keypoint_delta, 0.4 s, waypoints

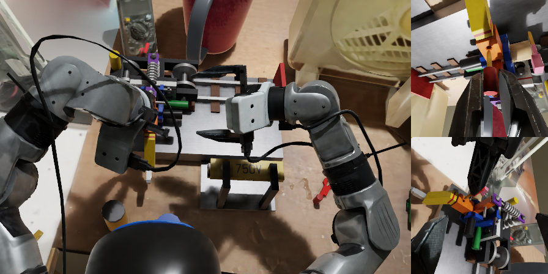R 39 523 331, -91 37 16, -13 -66 74, 82. L -43 568 334, 19 89 41, -92 2 38, 11. Camera 716, 8 88 47, 100 -9 0

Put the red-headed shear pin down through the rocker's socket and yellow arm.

R500500500501503497500497503 L500513502509500494488500503
